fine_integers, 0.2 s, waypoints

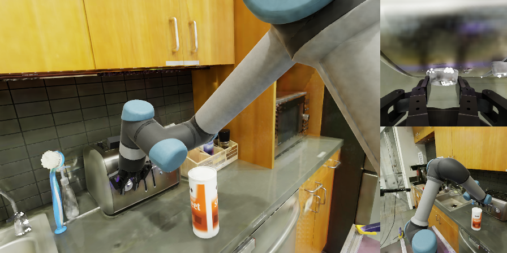R 690 202 102, 44 3 -90, -2 -100 -5, 33. Camera 100 419 438, 74 -62 -25, -65 -75 -8
68993,20202,10164,-30216,480,-6915,3328

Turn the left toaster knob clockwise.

69005,20194,10554,-30171,500,-7018,10
